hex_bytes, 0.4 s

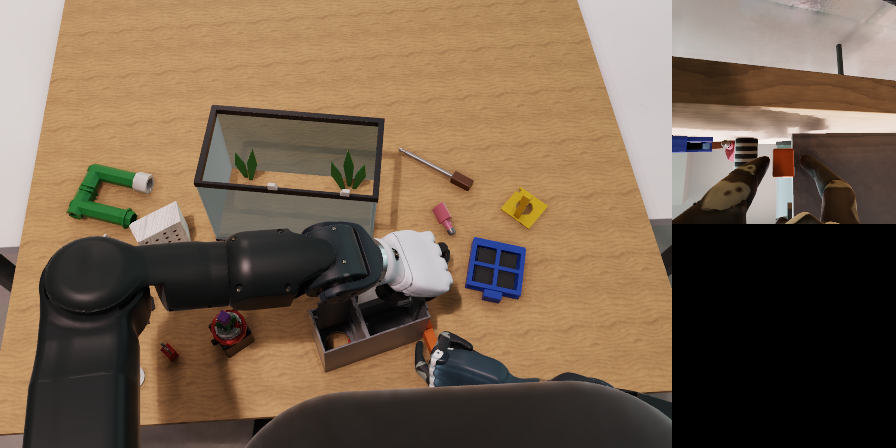R 132 849 250, -27 49 83, -95 0 -31, 23, tips 11 96 173, 12 138 182, -3 97 122, -22 100 124, -41 101 123. L 109 790 288, -1 100 0, 95 1 32, 14, tips -10 101 173, -10 136 185, 4 98 123, 23 100 124, 41 103 123. Camera 886, 0 89 45, 100 0 0

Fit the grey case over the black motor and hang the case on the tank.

7FE804801800800800B1F8008008008008008008008008008008008008008008008087EB5F17FA8017FCCB3800800800800800800800800800800800800800800800
